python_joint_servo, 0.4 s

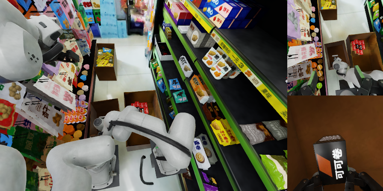R joints 59 99 -2 -64 -10 166 66, 327 283 -1021, 10 1 -99, 7 -100 -1, 45. L joints 4 -57 5 -140 0 112 9, 350 275 -111, 49 -1 -87, -1 -100 0, 88. Camera -98 19 259, 54 -15 -83, -16 -99 7
right.servo_j([1.031, 1.720, -0.041, -1.113, -0.173, 2.894, 1.160])
right.gripper.move(0.045)
left.servo_j([0.070, -1.003, 0.089, -2.442, 0.002, 1.947, 0.165])
left.gripper.move(0.088)

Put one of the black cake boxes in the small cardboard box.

right.servo_j([1.039, 1.741, -0.047, -1.081, -0.168, 2.875, 1.163])
right.gripper.move(0.072)
